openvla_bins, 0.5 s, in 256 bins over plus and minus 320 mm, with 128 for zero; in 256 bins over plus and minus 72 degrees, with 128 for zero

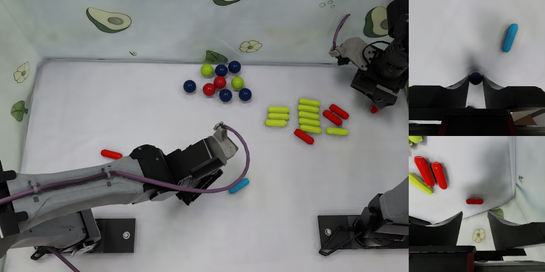R 428 -102 841, 3 31 95, 50 -83 26, 66. L -28 109 798, 32 7 95, 65 71 -27, 33. Camera 819, 0 -33 -94

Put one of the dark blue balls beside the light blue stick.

128 128 128 128 128 128 192 128 128 128 130 127 127 0
